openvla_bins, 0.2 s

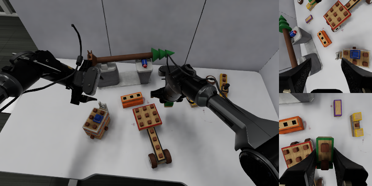R 110 22 671, -1 29 96, 100 -3 2, 31. L -152 -17 611, 43 24 87, -26 96 -14, 70. Camera 697, 0 -57 -82

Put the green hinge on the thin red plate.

104 133 126 126 121 117 0 128 128 128 128 128 128 178
